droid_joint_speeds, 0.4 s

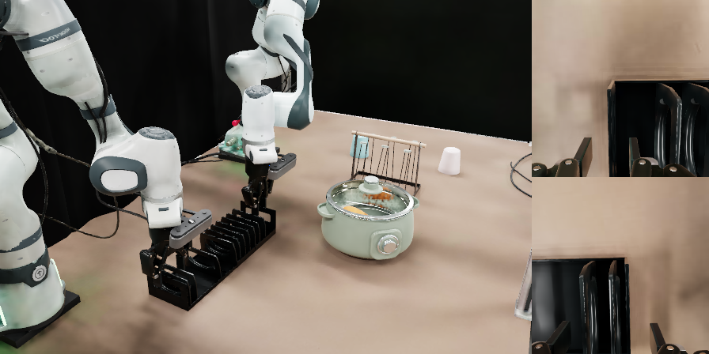R joints 33 -10 9 -172 4 163 41, 235 -333 66, -1 0 -100, -8 -100 0, 72. L joints -27 27 -34 -126 27 145 -77, 265 47 68, 0 0 -100, -7 -100 0, 36. Camera 873 -1074 761, -42 80 -42, 89 46 0

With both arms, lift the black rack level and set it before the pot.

[-0.01, 0.06, 0.01, -0.01, -0.01, 0.08, 0.00, 0.63, -0.02, 0.04, 0.03, 0.02, 0.03, 0.01, -0.01, 1.00]
